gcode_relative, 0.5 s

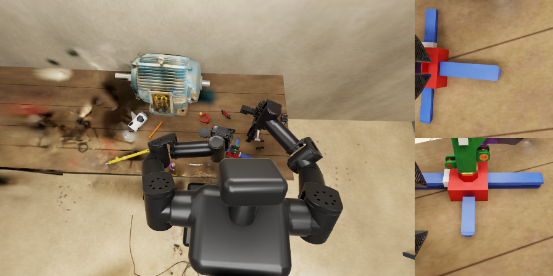R 393 -143 95, -45 21 -87, 84 -23 -49, 50. L 320 -6 117, -3 -21 -98, 98 -21 2, 13. Camera 50 92 1179, 29 2 -96, 8 -100 0

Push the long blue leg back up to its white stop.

T1 G91 G1 X-81.0 Y-15.9 Z-17.8 A-9.6 B-21.9 C2.3 S50.0
T2 G91 G1 X0.0 Y0.0 Z0.0 A0.0 B0.0 C0.0 S0.0
